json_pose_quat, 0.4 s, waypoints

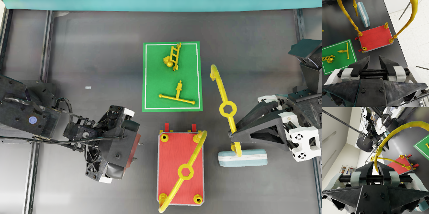R -90 -111 304, -23 94 -24, 56 -7 -83, 7. L -119 83 173, -17 -57 -81, -96 27 1, 30. Camera -134 3 680, 23 5 -97, 2 -100 -4
{"right": {"position": [-0.090, -0.111, 0.304], "rotation": [0.609, -0.727, -0.305, -0.094], "gripper": 0.007}, "left": {"position": [-0.119, 0.083, 0.173], "rotation": [0.250, 0.575, -0.757, 0.184], "gripper": 0.030}}

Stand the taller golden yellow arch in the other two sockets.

{"right": {"position": [-0.171, -0.082, 0.337], "rotation": [0.700, -0.640, -0.316, 0.030], "gripper": 0.000}}
